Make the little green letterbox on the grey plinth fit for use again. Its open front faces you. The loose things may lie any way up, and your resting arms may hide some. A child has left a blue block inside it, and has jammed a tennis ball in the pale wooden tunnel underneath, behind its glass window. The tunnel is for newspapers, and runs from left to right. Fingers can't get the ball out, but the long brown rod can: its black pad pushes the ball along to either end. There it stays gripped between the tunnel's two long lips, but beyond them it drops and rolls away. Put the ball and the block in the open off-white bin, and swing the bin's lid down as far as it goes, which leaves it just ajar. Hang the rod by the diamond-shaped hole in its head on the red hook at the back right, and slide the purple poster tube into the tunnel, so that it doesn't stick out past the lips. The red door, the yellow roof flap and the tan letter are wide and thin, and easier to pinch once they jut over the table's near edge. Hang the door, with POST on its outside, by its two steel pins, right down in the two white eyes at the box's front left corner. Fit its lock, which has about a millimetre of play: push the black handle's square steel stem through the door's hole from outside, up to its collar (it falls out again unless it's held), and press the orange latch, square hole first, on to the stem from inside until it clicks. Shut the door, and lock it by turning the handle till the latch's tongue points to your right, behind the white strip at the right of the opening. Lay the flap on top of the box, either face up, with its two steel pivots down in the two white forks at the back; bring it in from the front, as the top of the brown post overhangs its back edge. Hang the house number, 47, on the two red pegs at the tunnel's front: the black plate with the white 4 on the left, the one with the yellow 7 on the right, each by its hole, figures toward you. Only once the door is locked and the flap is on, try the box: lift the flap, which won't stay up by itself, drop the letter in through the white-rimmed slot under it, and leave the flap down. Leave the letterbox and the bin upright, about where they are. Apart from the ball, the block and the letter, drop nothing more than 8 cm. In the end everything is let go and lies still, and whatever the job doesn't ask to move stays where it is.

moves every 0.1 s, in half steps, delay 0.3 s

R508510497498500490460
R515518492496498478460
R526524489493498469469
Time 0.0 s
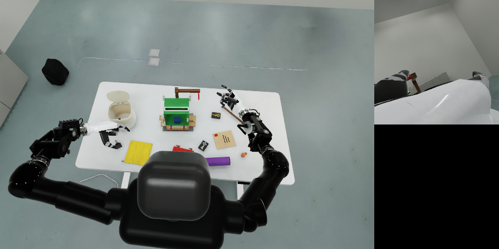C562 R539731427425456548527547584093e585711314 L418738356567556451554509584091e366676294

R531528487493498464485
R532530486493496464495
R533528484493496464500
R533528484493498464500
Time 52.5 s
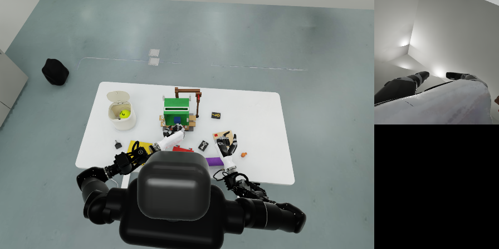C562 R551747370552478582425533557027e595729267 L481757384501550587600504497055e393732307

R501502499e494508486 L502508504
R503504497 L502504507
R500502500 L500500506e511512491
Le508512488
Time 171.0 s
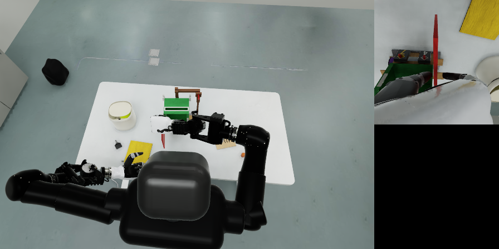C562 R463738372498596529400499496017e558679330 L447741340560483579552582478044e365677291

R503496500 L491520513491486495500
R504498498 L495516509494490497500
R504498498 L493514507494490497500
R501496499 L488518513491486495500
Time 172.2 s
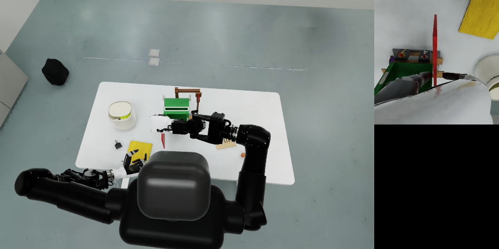C562 R463736372498596529400499496017e558678330 L438753349531494595567572482044e365685295

R501496499 L486518512491484492500
R501496501 L492514509493488493500
R503498500 L492514509494486492500
R503498500 L488516510494484489500
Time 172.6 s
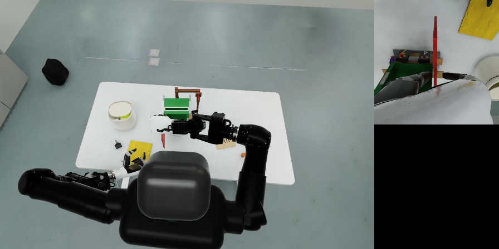C562 R463736371498596529400499496017e558677330 L435756352520499598572568486044e366688296

R503496500 L486518509491484489500
R503496500 L492512506494488492500
R504496498 L493512507494488492500
R503498497 L488516510491482489500
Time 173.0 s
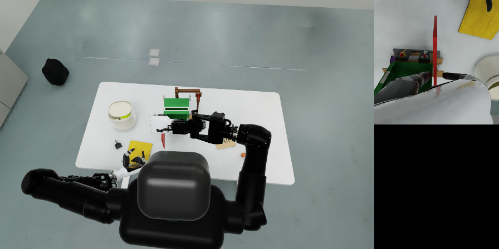C562 R463735371498596529400499496017e558676330 L432760354508504600578562491044e366691296

R501496499 L485516511492482488500
L493510505497490492500
L493510505495490493500
R504498498 L486514509492484488500
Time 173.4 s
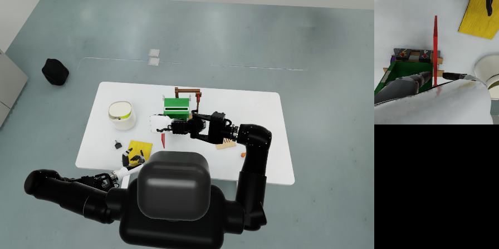C562 R463735371498596529400499496017e558676330 L428763356497509600583556497044e366694296

R504496498 L483516509492482485500
R501496499 L483516506491482486500
R501496499 L483516506491480486500
R501496499 L483514506492482485500e498522479
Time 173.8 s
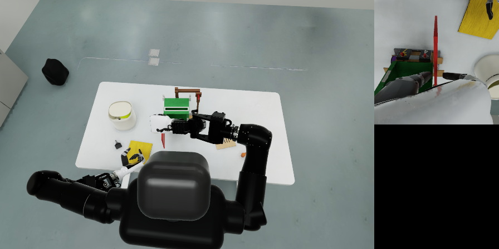C562 R463734371498596529400499496017e558676330 L425766358487515598587550504044e367697296

R501496499 L482516505492484485500e497524473
R501496499 L476528494488482484500
R501496499 L482520499489482485500
R501496499 L485516502492484485500
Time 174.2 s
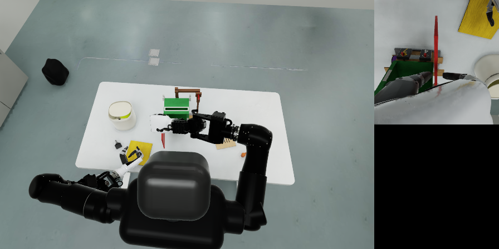C562 R463733371498596529400499496017e558675329 L421768360476521595590541514044e367701294

R500496497 L483514504492484482500e499522469
R500496497 L482516502491484483500e498522463
R501496499 L478530485488484484500
L480520495491486483500
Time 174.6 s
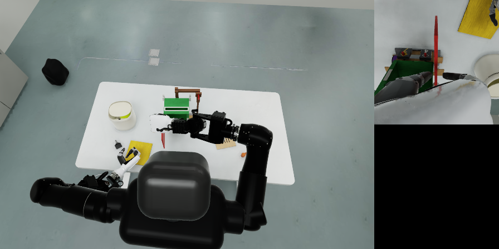C562 R463733370498596529400499496017e559675329 L416771362467530590592531524044e367704291

R501498499 L483512501492486485500
L490506502497492492500e502514472
R501498499 L493506499498494490500e501518466
R501496499 L485522486491490486500
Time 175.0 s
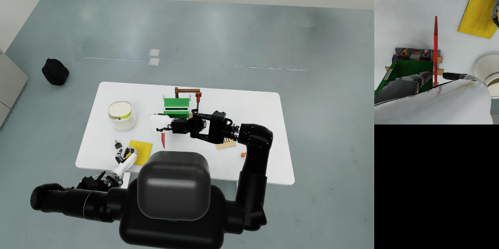C562 R463732370498596529400499496017e559674329 L411775361461540583592522532044e367707286

L486514495492490488500
L489508500495492490500
R500498500 L492506500497492492500e506516470
L492504500498492490500e506520464
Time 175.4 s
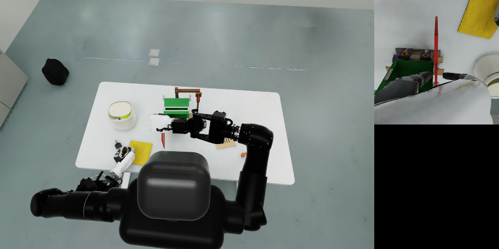C562 R463732370498596529400499496017e559674329 L408776361460545579591515538044e367709281

R500498500 L492520485492494490500
L491512495495494493500
R500498500 L494504500500494494500
R501498499 L496504502498496493500e509518470
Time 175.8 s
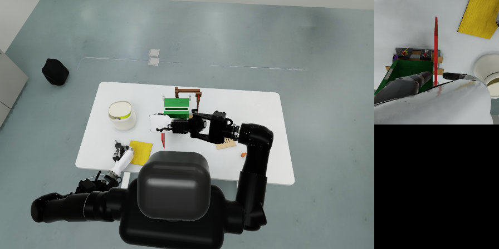C562 R463731370498596529400500496017e559674329 L406777362458550576590510542044e367711277

R501498499 L494504500498496493500e510518463
R500498500 L494518486493494493500
R499498499 L494510495495496493500
R499498499
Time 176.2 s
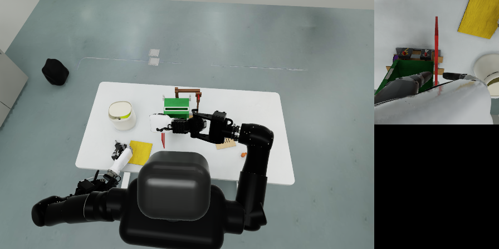C562 R463731370498596529400499496017e559674329 L404777363458552575589506545044e368713274

R500498500 L496504502500496497500e513518471
R500498500 L494504503498496496500e515524465
R500498500 L498518490495496493500
R499496499 L496510499
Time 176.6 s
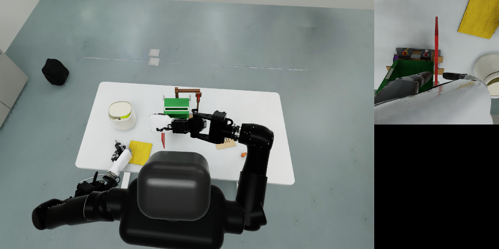C562 R463731370498596529400500496017e559674329 L403778363458554573588504547044e369714271

R501498499 L494504503498498496500
R501498499 L497500503e512514481
Le512514481
L505510491
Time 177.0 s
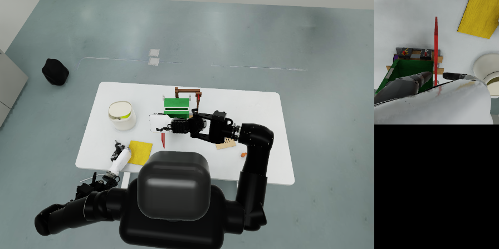C562 R463730370498596529400499496017e559673329 L402780362458557571587502549044e371717267

L504502498
hold
L499498504
hold
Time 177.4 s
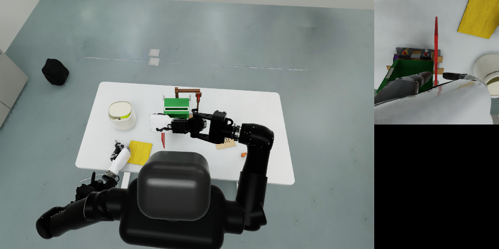C562 R463730369498596529400499496017e559673329 L402780362458557571587502550044e372718265

hold
hold
hold
L496504504
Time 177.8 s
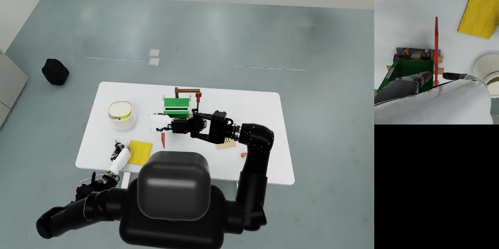C562 R463730369498596529400499496017e559673329 L402780363458557571587502550044e372719265

L493506507
L492506509500498500500e516522485
L493506510e522526479
L499516499
L497508500
L496504504
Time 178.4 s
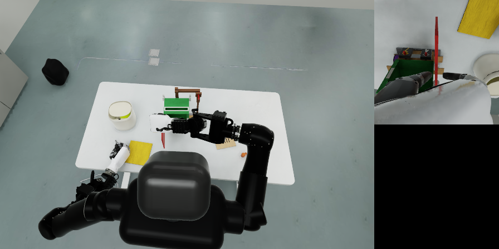C562 R463730369498596529400500496017e559673329 L400780365458556571587502550044e374720264

L496504507e522524485
L498504509e526526480
L503516497
L499508501
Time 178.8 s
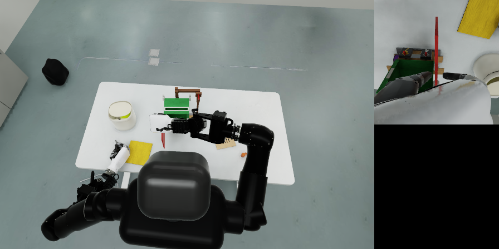C562 R463730369498596529400500496017e559673329 L399781366458557571587502550044e375723263

L497504506
L497502506e514514494
L499504504e517516491
L500510500
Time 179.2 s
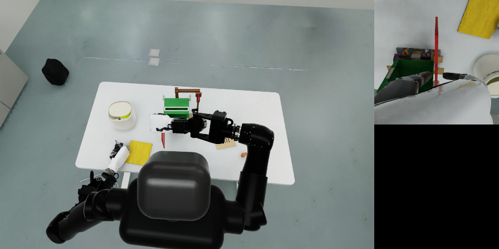C562 R463730369498596529400500496017e559673329 L399783366458558570586502550044e379726261

L497508503
L497504506
L499504507
L500502506e511512497
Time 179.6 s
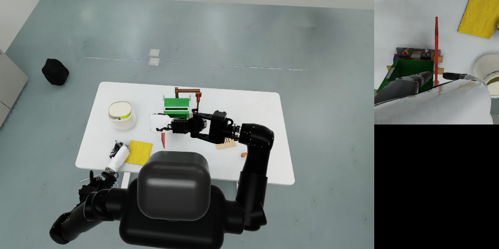C562 R463730369498596529400500496017e559673329 L398784367458557570586502550045e381728261

L501500501501500499469e511510494
L503504497500498497469
L501504496499500499487
L500504497499500499487
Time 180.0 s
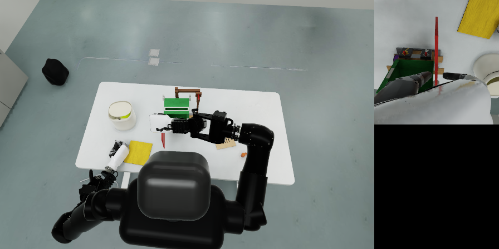C562 R463730369498596529400500496017e559673329 L397784369458557570586502550039e381729261

L500504497499500499487
hold
hold
hold
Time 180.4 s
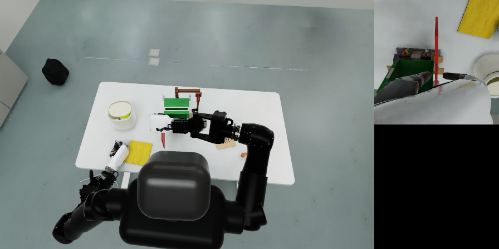C562 R463730369498596529400500496017e559673329 L398784369458557570586501551033e382730261

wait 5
R511498500497502503520 L501502499
R523494499493504505520 L500500500
R528492499492506506510
R528490499493506505500 L500500497
R530492500493506505500 L500498497
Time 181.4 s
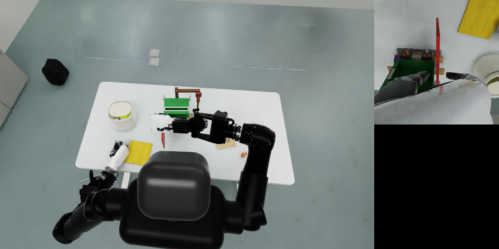C562 R465730369498596528400498497030e561673328 L398784369458557570586501551033e382730261

R517496502496504504500
R518502501496504502500 Le510508492
R522504496494506503500 L499498501e511508494
R528504499494508503500 L504498501
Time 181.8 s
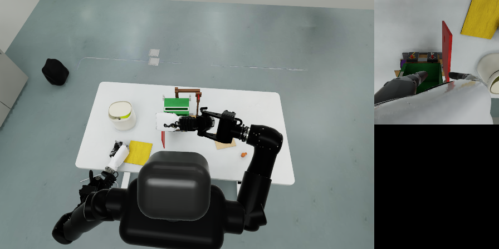C562 R470728369495597523400495501034e566673327 L398784368458558570586501551033e382730261

R530506500493506502500 L501496501
R530504500493506502500 L501496501
R530506500493506505500 L499496501
R531506499493506505500 L499496501
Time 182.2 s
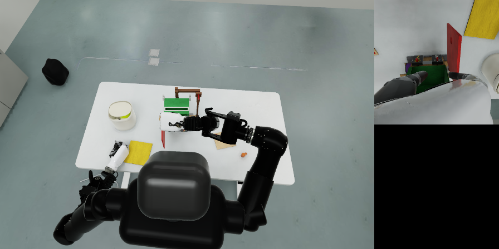C562 R475728368495598519400493505034e570674325 L398784368458558570586501551033e383730260

R523506499493506502500 L500496503
R521506498494506500500 L501494501
R524510498496506502500 L501494501
R528512499496506502500
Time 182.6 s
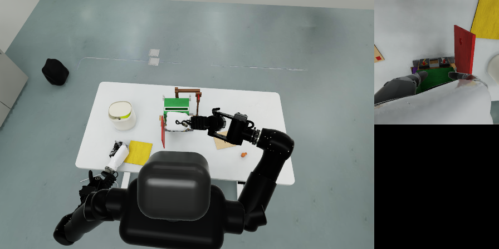C562 R480729368493599515401492509034e575675323 L398784368458558570586501551033e383730260

R528512499493506502500 Le508506494
R528512499493506502500 L497498500e508506494
R528512499493506502500
R530514497493506502500 L500498500
